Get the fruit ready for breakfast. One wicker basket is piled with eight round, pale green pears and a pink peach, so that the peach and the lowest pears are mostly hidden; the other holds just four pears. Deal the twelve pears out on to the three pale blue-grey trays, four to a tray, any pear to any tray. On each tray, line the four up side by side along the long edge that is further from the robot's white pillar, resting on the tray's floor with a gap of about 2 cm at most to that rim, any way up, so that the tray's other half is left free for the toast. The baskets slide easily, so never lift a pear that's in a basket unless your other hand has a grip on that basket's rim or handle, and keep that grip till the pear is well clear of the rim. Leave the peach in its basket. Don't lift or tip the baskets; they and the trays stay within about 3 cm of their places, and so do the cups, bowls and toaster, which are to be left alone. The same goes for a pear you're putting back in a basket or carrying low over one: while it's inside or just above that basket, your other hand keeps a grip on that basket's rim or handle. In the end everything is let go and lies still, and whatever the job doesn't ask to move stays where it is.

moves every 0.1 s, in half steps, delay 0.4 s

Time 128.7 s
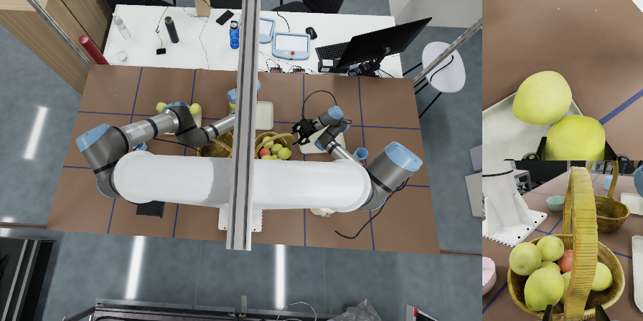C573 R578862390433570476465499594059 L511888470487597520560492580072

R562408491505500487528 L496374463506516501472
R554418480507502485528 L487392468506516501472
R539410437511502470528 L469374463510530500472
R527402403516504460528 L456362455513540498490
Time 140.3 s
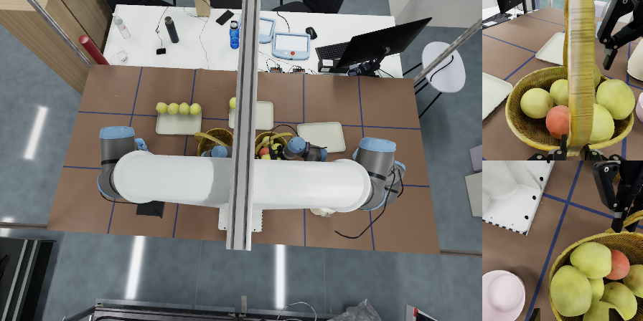C573 R560860356490600502474495596087 L527867371568570520534493406022

hold
hold
hold
R500510500
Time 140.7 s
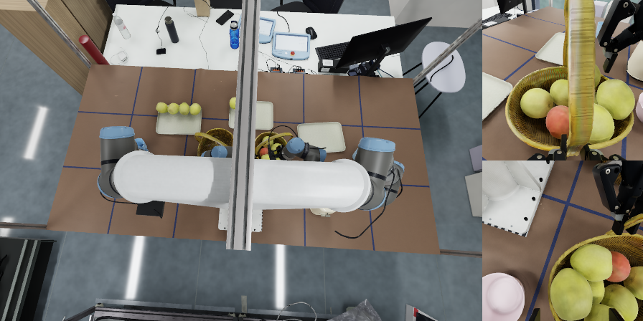C573 R559860356490599502474495596087 L527867371568570520534493406022

R498522501
R497534500
R497544500
R497548500
R497548500
R497548500
R497550500
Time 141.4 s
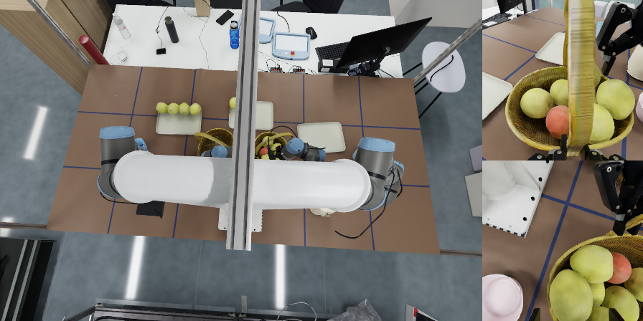C573 R559862356490599503474495596087 L527867371568570520534493406022

R497550500
R497550500
R497550500
R497550500
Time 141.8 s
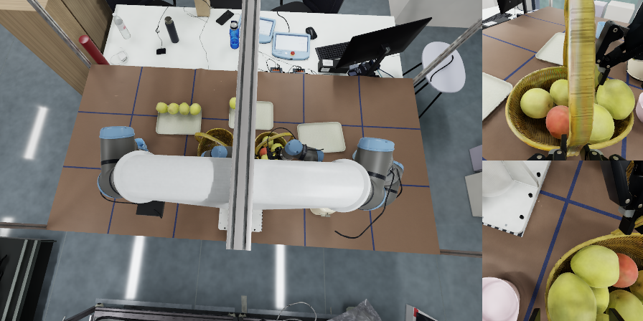C573 R558868356490599503474495596087 L527867371568570520534493406022

R497538500499500498460
R500524500499500498460
R500514500500500500460
R500506500
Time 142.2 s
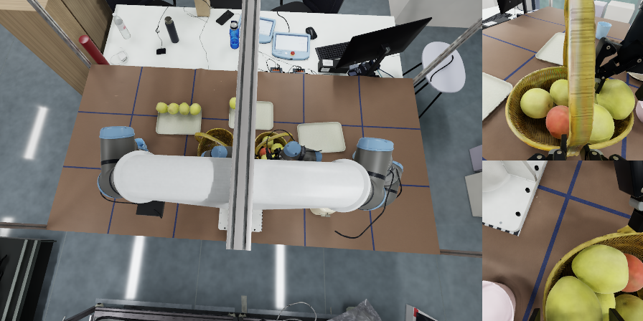C573 R557873356490599502474495596087 L527867371568570520534493406022

R500502500500500500460
R506498498502500499460
R512452496500500497460
R517406496500500497460
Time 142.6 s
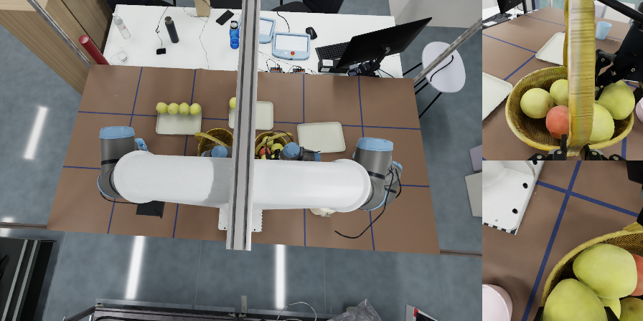C573 R557877356490599502474495596073 L527867371568570520534493406022

R514360495498494497490
R513328498497488495490
R509360499498488497490
R504350499495484496490
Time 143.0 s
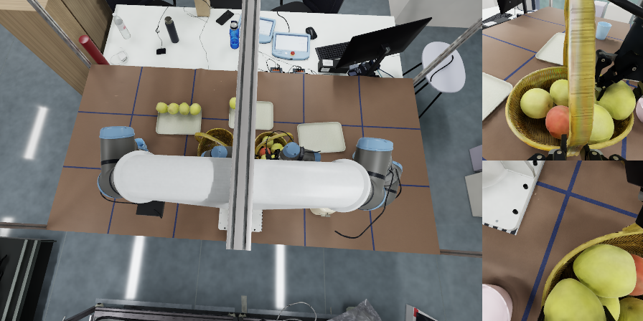C573 R557875356490599503474495596069 L527867371568570520534493406022

R504344499495482496490
R504328499494480495490
R503314498494478495490
R503354498495482496490
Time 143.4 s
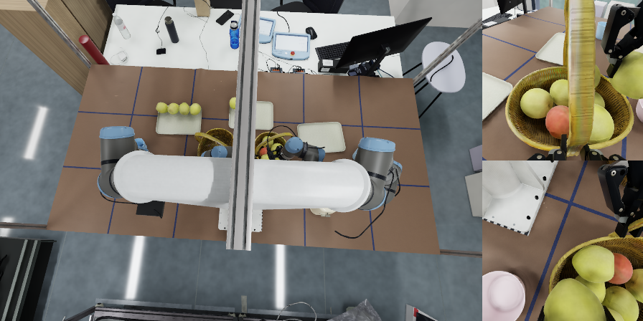C573 R559858356492600501470496595069 L527867371568570520534493406022

R503350498495482496490
R503344498495480493490
R503328498495478493490
R503312498494478492490
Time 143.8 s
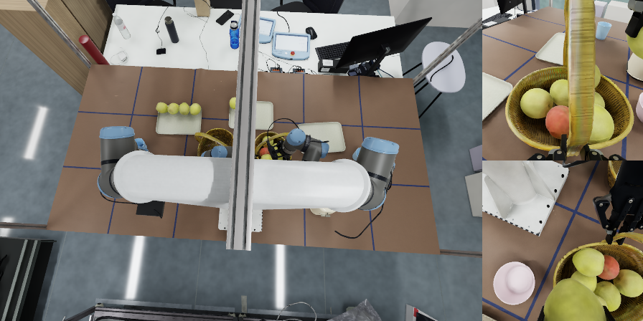C573 R559839356494600498463499593069 L527867371568570520534493406022

R503352498494482495490
R505348497494482495490
R505344497494482495490
R503376498495486496490
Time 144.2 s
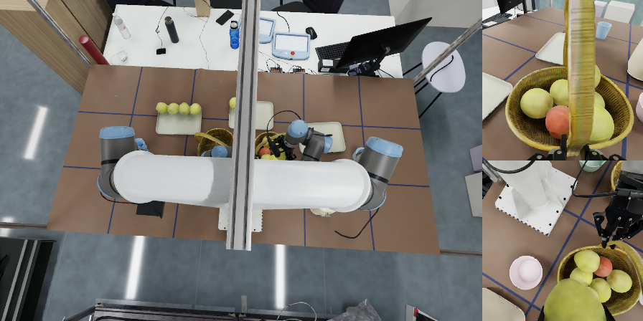C573 R559820356497600496455502589069 L527867371568570520534493406022

R503410498498490497490
R503446498499494498490
R502472499
R502488499
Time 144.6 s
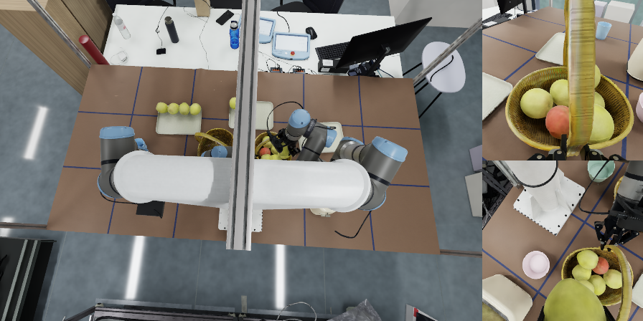C573 R559801356500600493448506585069 L527867371568570520534493406022

R502494499
hold
hold
hold
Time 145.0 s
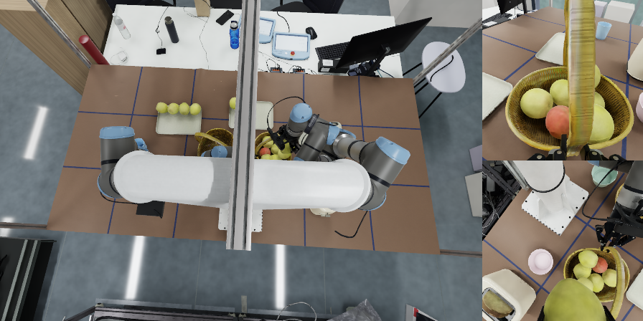C573 R559793355501600492445507583069 L527867371568570520534493406022

hold
R496502505
R485506513
R471510528
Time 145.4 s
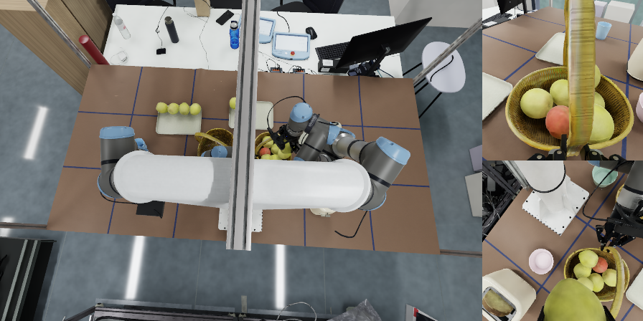C573 R559792355501600492445507583069 L527867371568570520534493406022

R450516547
R429522566
R407530587
R392540607
R378552626
R369564645
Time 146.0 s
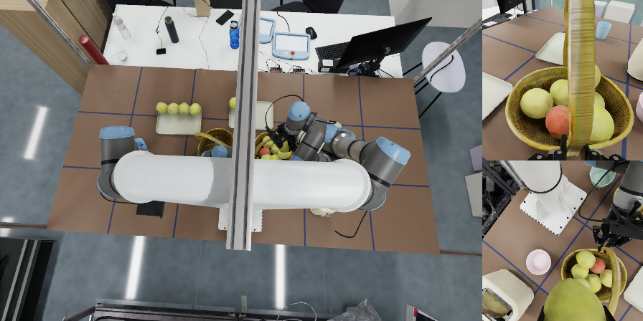C573 R556793358501600492445507583069 L527867371568570520534493406022

R365578660
R364592675
R367608687
R376622696
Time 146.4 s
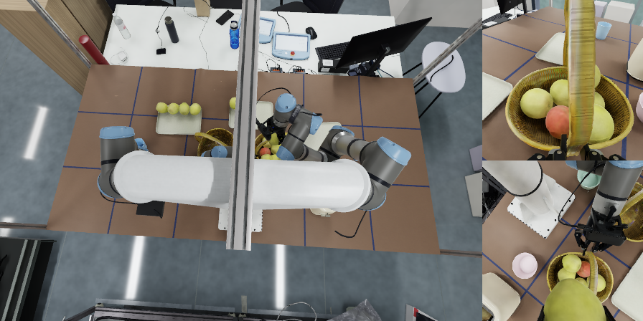C573 R544797370501600492445507583069 L527867371568570520534493406022

R408598652
R420608655
R429618661
R436636678
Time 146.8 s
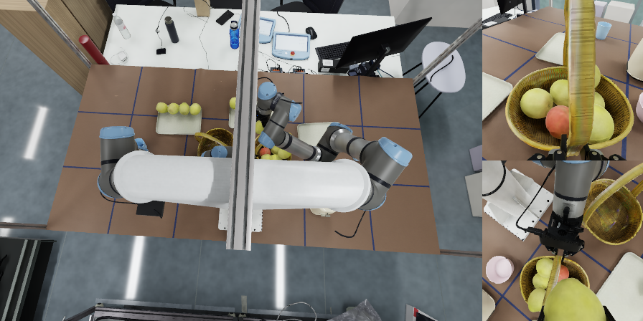C573 R529806387501600492445507583069 L527867371568570520534493406022

R447654690
R463666692
R482672688
R501672677
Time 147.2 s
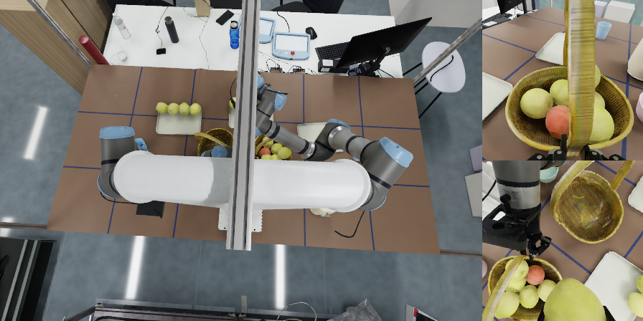C573 R518819407501600492445507583069 L527867371568570520534493406022

R519670664
R536664650
R549658637
R559648620
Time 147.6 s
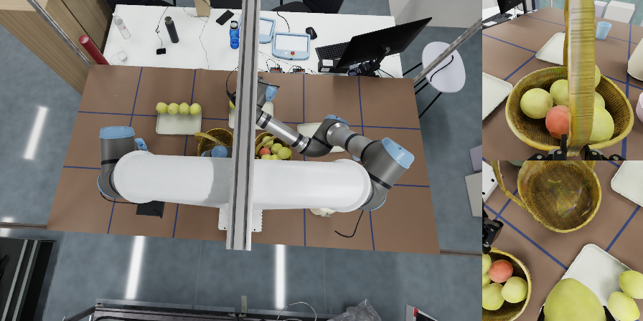C573 R511840433501600492445507583069 L527867371568570520534493406022

R568636604
R571622587
R570606573
R567590558
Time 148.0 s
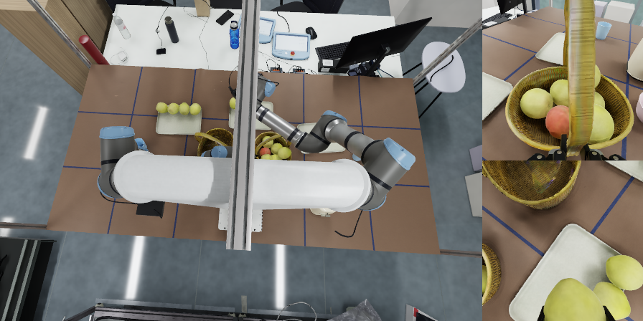C573 R513858450501600492445507583069 L527867371568570520534493406022

R559574547
R550558533
R536542524
R523526516
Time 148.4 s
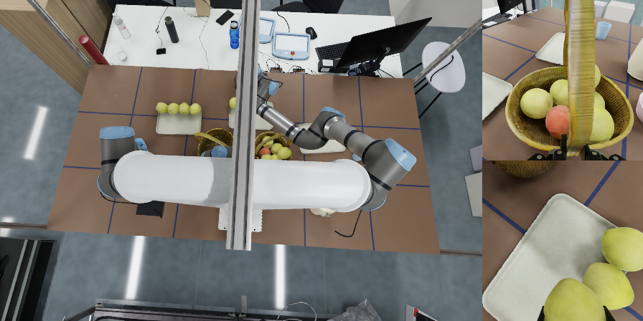C573 R522876463501600492445507583069 L527867371568570520534493406022

R513514508
R506506505
R504502502
hold
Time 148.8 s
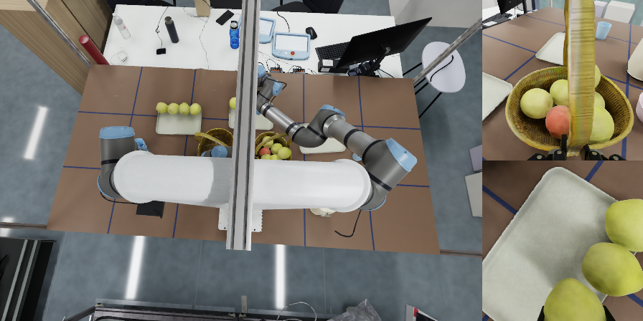C573 R528883467501600492445507583069 L527867371568570520534493406022

hold
hold
R498512501
R497524500
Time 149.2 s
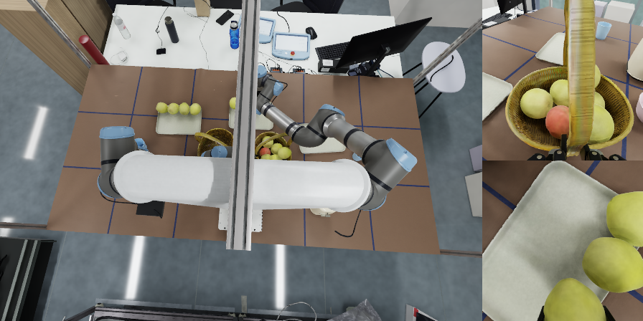C573 R530885468501600492445507583069 L527867371568570520534493406022

R496536501
R493542497
R492536496
R494526495500500500518
R494516495500500500518
R494510495500500500518
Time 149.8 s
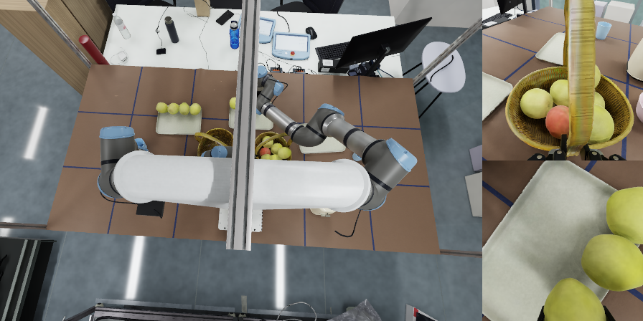C573 R530886469501600492445507583069 L527867371568570520534493406022

R494506495500500500518
R494458499500498500518
R496410505
R498412504
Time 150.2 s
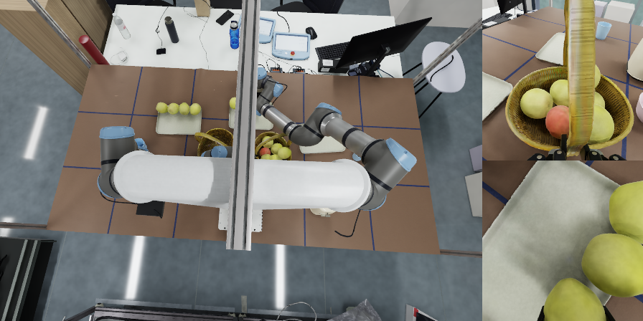C573 R530890469501600492445507583069 L527867371568570520534493406022

R509430506
R509456503
R508478501
R508490501
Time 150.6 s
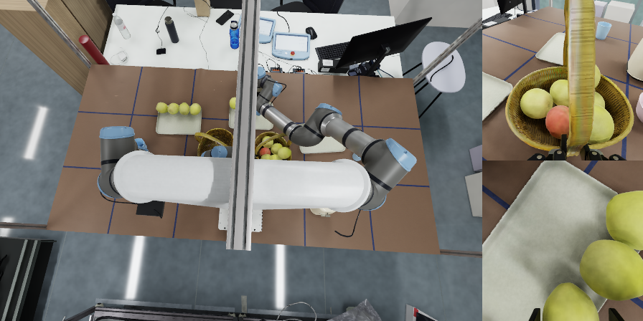C573 R528886469501600493445507583087 L527867371568570520534493406022

R508496501
R508498501
R506500501
R506502501
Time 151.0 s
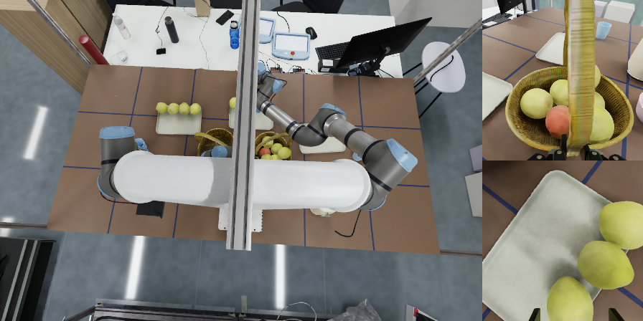C573 R528879469501600493444507583087 L527867371568570520534493406022

R503502500
hold
hold
hold
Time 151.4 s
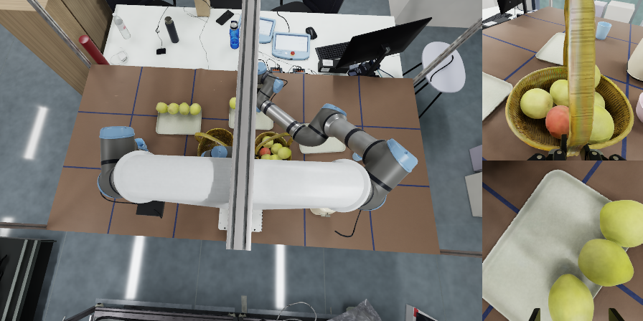C573 R529879469501600492445507583087 L527867371568570520534493406022

hold
R530470484509510503500
R562438467519518506500
R595408451527528508500
R617386441532532512500
R597406450526526509500
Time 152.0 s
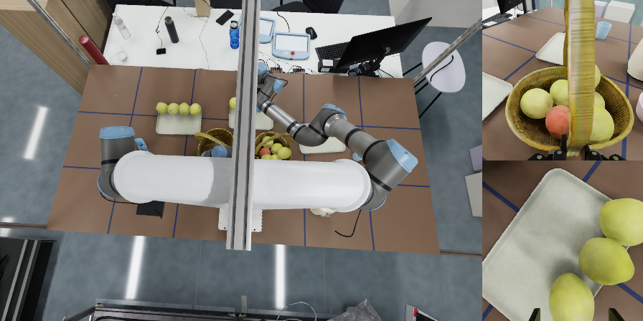C573 R529879469501600493445507583087 L527867371568570520534493406022

R602398446528528509500
R606394443528530509500
R616384439533532509500
R594408449527526508500
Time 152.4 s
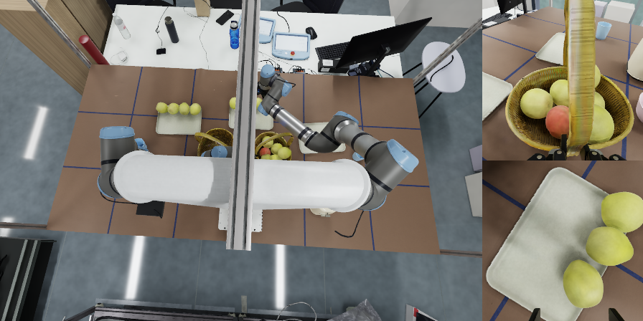C573 R539870465498600502453497588087 L527867371568570520534493406022

R600402448527528508500
R603398445530528508500
R615386442531532510500
R593408452526526509500
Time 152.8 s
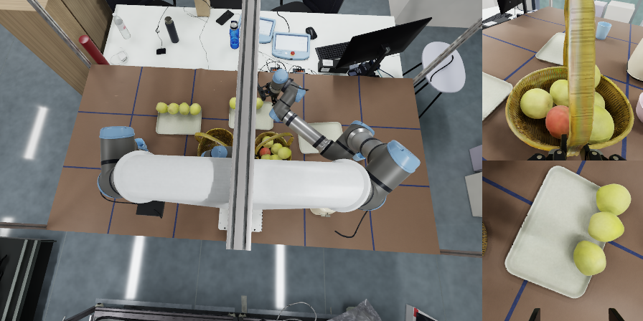C573 R551858459495599515464484592087 L527867371568570520534493406022

R566434466519518506500
R537460479512510504500
R518478490506506501500
R508488494
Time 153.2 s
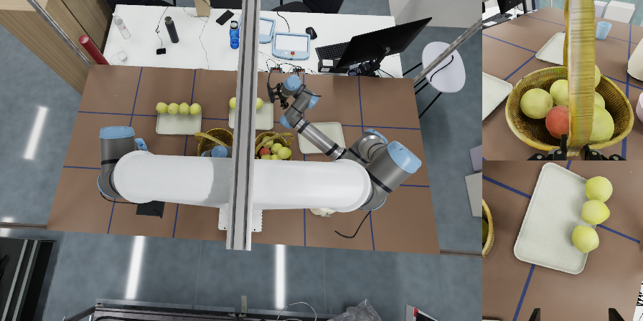C573 R564846452494596527476472593087 L527867371568570520534493406022

R503494498
R502496499
hold
hold
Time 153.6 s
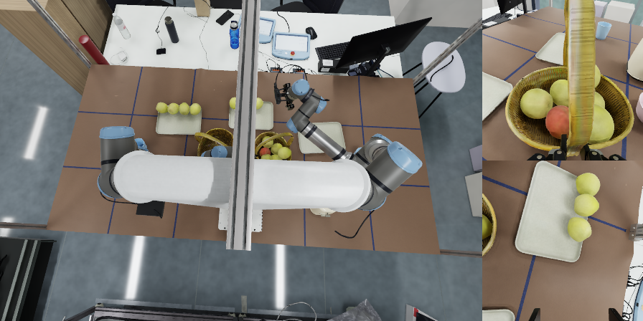C573 R570840449494594533482466592087 L527867371568570520534493406022

R505508489
R525526458
R552550410498500497500
R584572354497500492500
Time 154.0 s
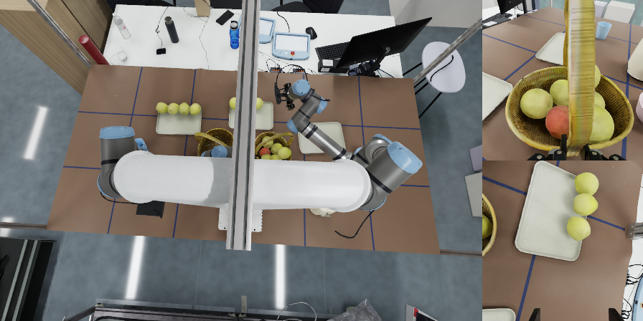C573 R570840449494594534483466592087 L527867371568570520534493406022

R615580301496500491500
R596564331497500492500
R611552303496500491500
R621532285496500491500
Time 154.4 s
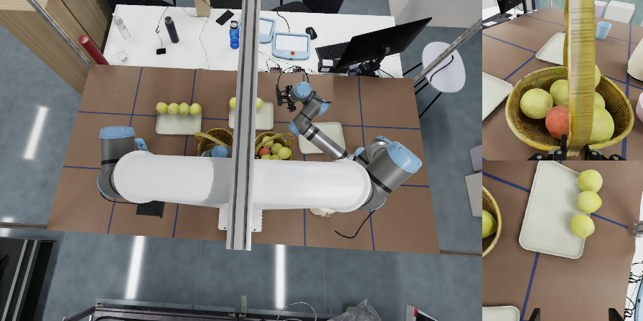C573 R573842445495594534483466592087 L527867371568570520534493406022

R632510262496500488500
R604500310498500490500
R601478315498498490500
R589462331499498491500
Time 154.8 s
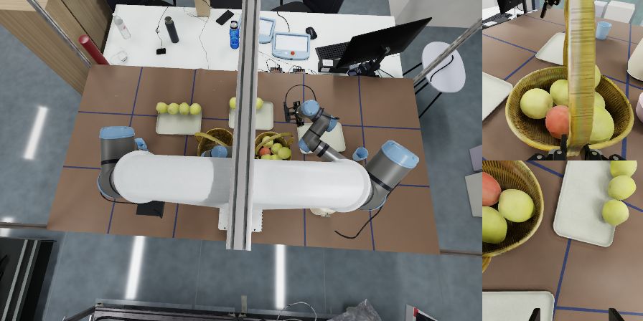C573 R587850423499595532482468593087 L527867371568570520534493406022

R581454346497498492500
R564458378498498494500
R541468418
R522480451
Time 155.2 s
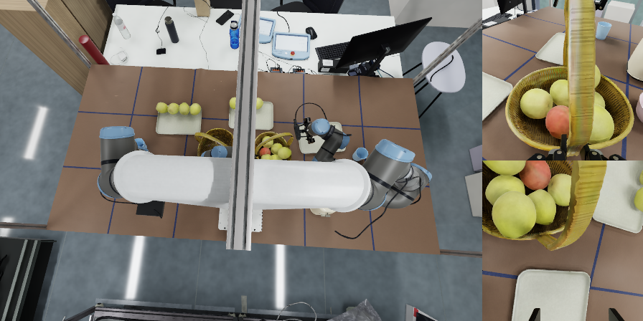C573 R599851400503595531481470593087 L527867371568570520534493406022

R509490474
R504496488
R500500493
hold
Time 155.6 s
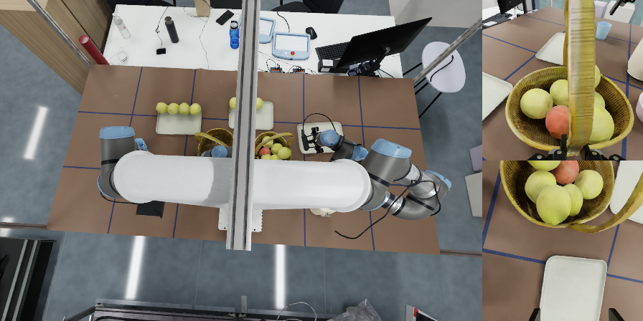C573 R609846382506595531479471594087 L527867371568570520534493406022

hold
hold
hold
hold
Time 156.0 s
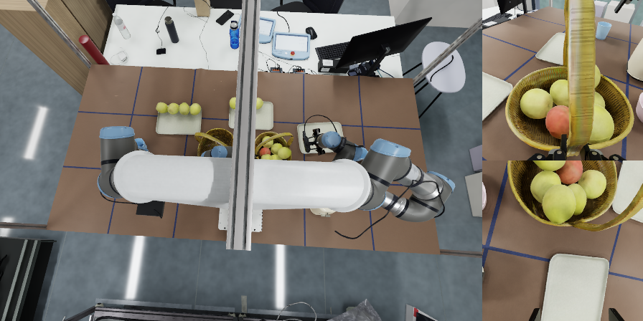C573 R610845380506595531479471593087 L527867371568570520534493406022

R478512500
R423538495503500505500
R350570480505498511500
R282594457506498520500
R311580459505498518500
R296578442505500521500
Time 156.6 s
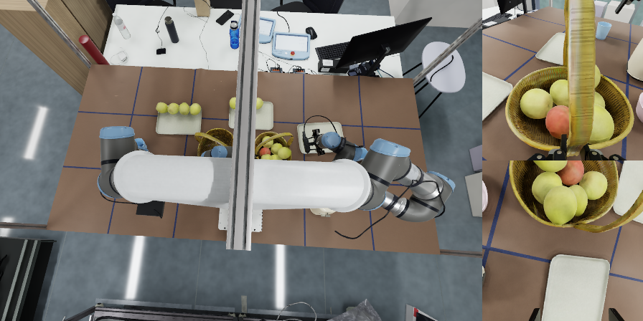C573 R609845380506595530479471593087 L527867371568570520534493406022

R329562443503500518500
R374544456502500513500
R418528469501500509500
R454514483
